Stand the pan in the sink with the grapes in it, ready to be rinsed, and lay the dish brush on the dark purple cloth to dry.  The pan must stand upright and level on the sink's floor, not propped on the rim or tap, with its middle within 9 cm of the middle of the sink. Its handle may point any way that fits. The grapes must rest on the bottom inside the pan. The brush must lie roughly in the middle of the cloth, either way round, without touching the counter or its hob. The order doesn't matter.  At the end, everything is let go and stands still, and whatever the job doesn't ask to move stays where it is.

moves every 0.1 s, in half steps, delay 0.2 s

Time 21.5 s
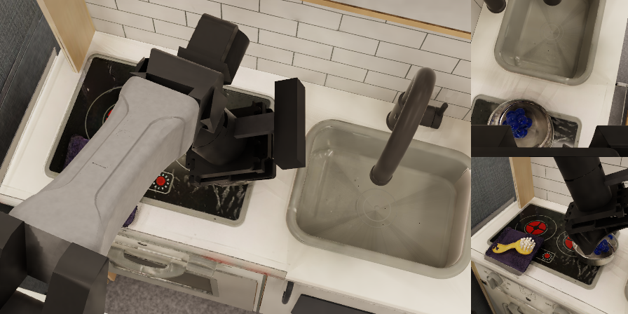C569 R496699318542591499497500400028

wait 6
R506514502
R510526501
R512536501
R507538498
R502544494495498503500
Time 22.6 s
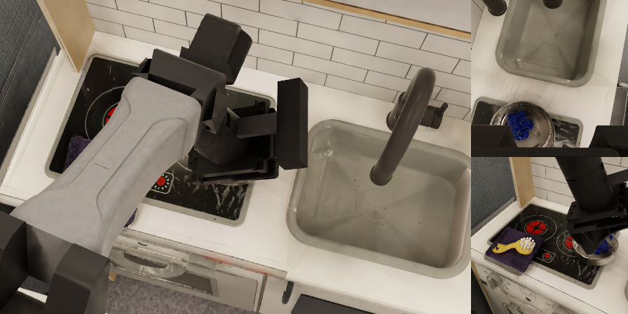C569 R497699318543590500496502400028

R500546494493496502500
R500546494493496502500
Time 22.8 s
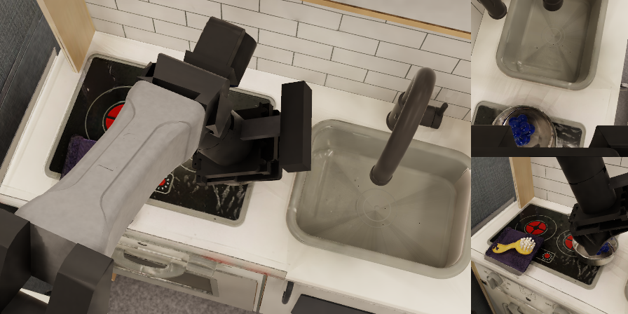C569 R498700319543590500495503400028

R498546491493496502500
R500544492493496502500
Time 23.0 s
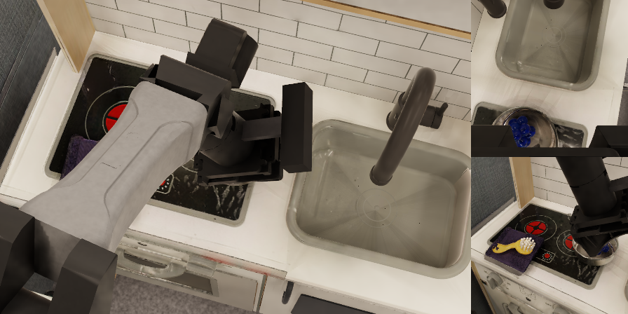C569 R499701319543590500495503400028

R501544490495496503500
R499542489495496503500
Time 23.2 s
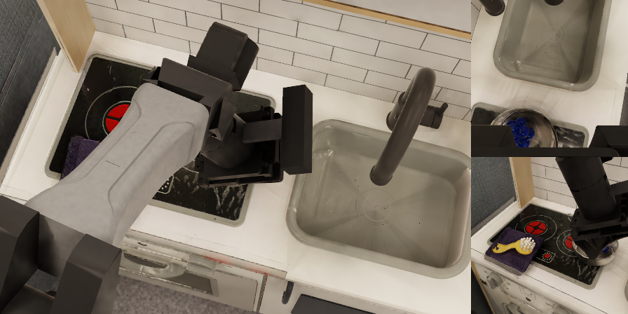C569 R499703319543590500495503400028

R497536489493496502500
R496530493493496502500
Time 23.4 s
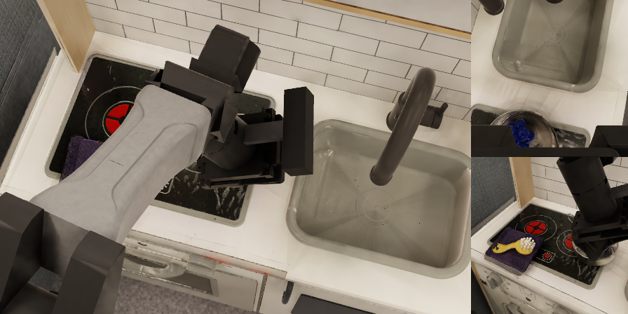C569 R499704319543590500495503400028

R496526493493496502500
R494526492493496502500
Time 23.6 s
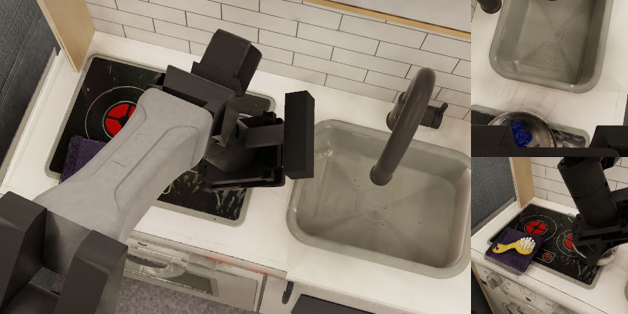C569 R499705319543590500495503400028

R496524493495496503500
R496524493495498503500
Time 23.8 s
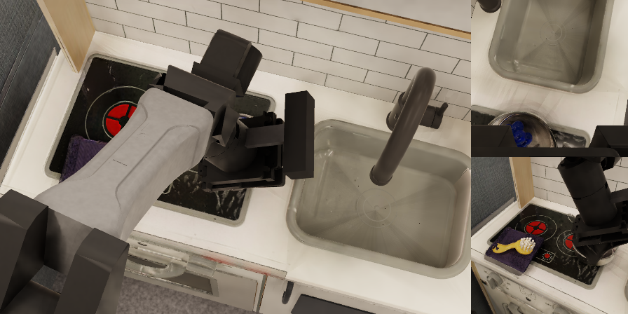C569 R499706319543590500495502400028

R494522492
R494516492
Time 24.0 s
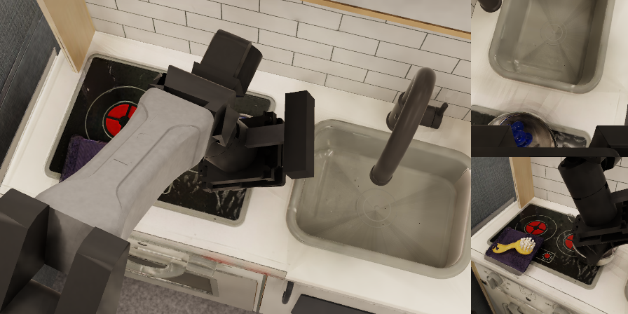C569 R499706319543590500496502400028

R497508495
hold
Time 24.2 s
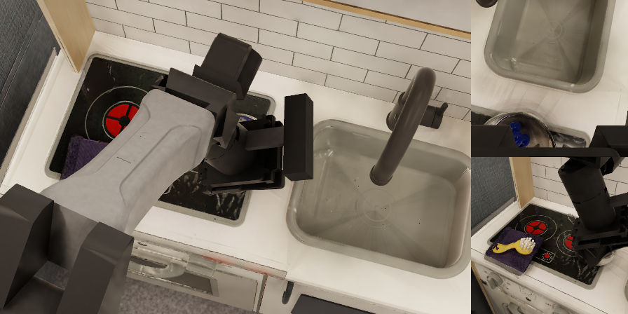C569 R499708318542591499496501400028

hold
hold
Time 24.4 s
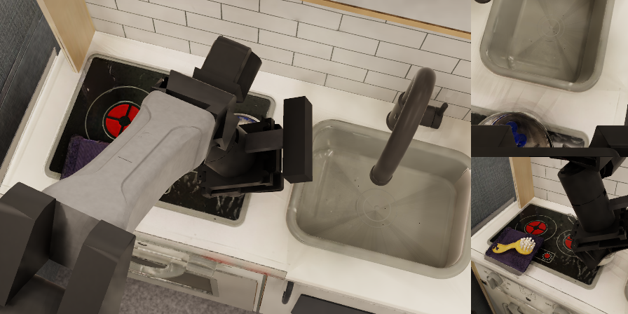C569 R499709318542591498496500400028

hold
hold
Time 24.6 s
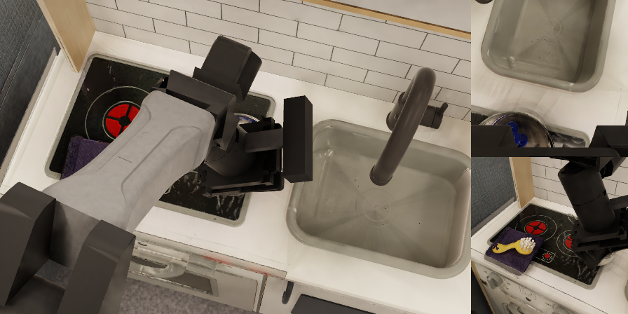C569 R499709318542591499496500400028

R498500499500500500472
R500498500500500500472
R500498500500500500485
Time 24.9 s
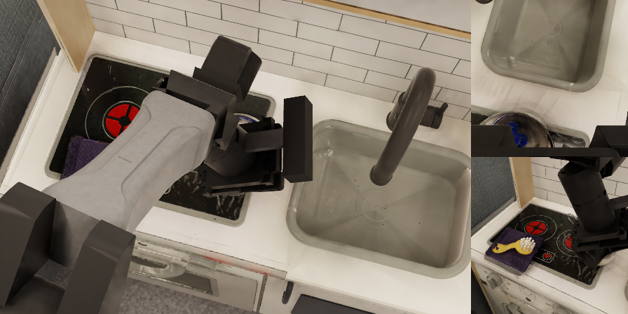C569 R499709318542591499496500400021

hold
hold
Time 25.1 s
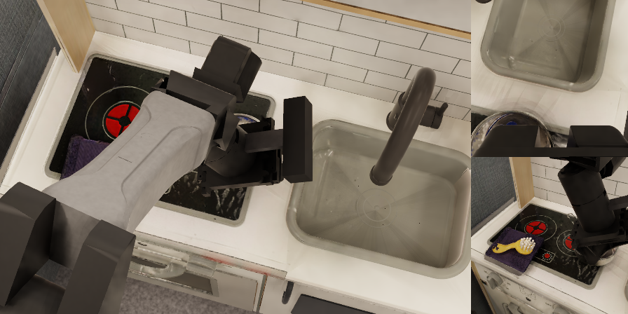C569 R499709318542591499496500400004

hold
R502474499
R503450497
R525446476500492500496
R550444457502486499496
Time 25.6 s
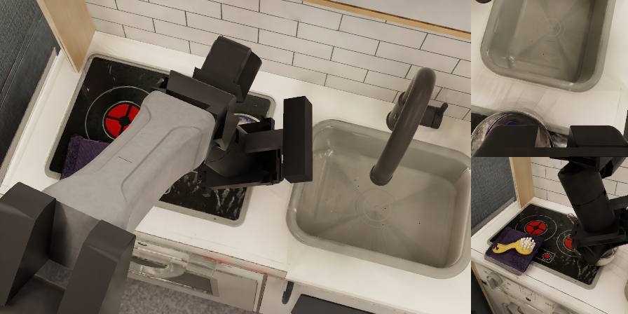C569 R499709318542591499496500400004

R575454433505478497496
R583468418503472495496
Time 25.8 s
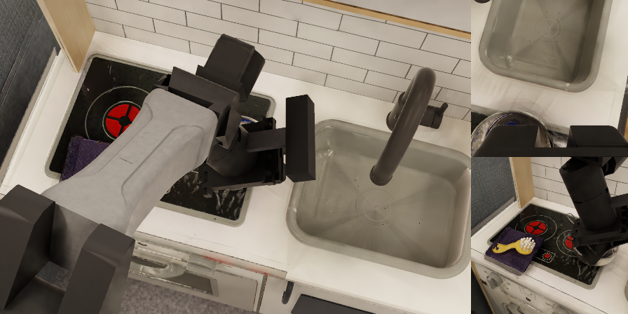C569 R499707317541591497497498400004

R583482418503466497496
R587486428505460495496
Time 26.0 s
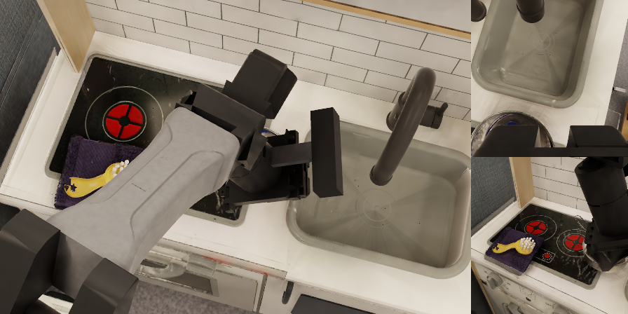C569 R507704309540592499500498400004

R597484445508454494496
R607482456508450492496
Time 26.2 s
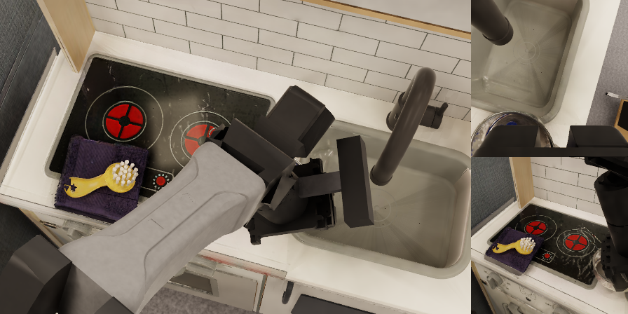C569 R513704300538592499505497400004

R617480481509446490496
R626482502508444492496
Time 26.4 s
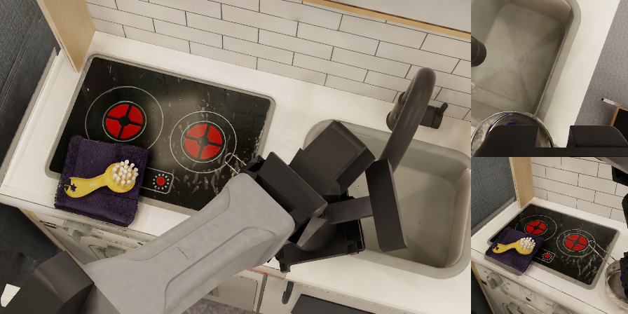C569 R520705293537593503513498401004

R634486535508442492496
R633488551508442492496
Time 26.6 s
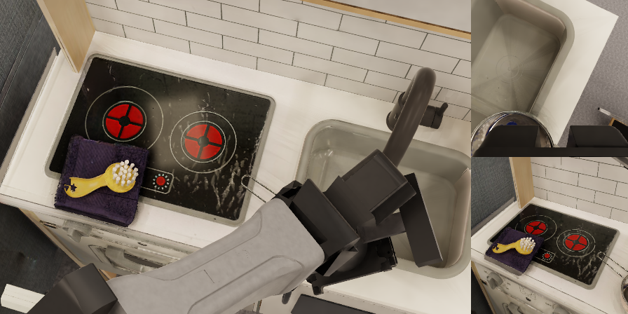C569 R529705289536593507522498403004

R623490567506442493496
R609490574505446497496
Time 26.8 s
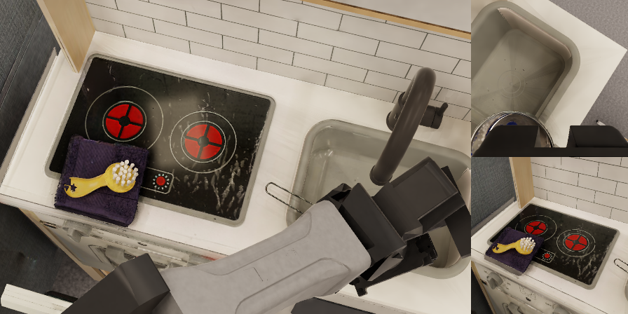C569 R540705290536593513534500406004

R589492571502452501496
R570494564499458502496
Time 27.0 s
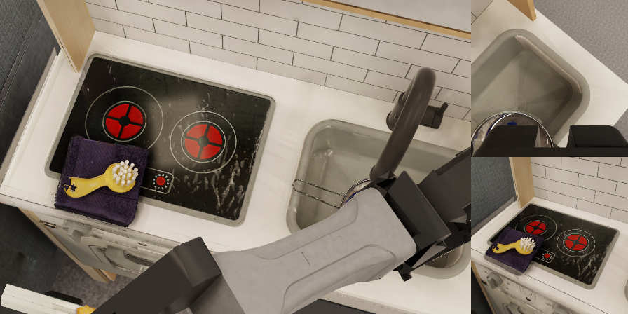C569 R552705296536591519546501411004

R534496536499472504496
R505498514498482506496
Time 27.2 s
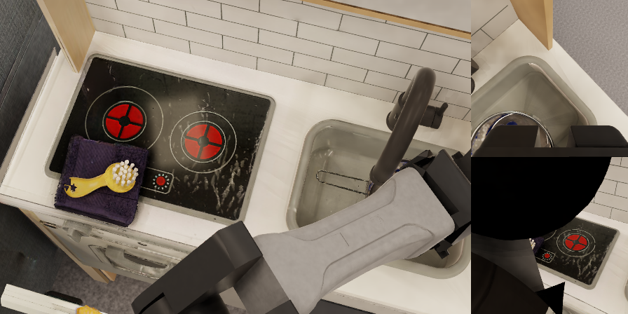C569 R561705303535590525556501417004

R484498500496490507496
R488496499498494506496
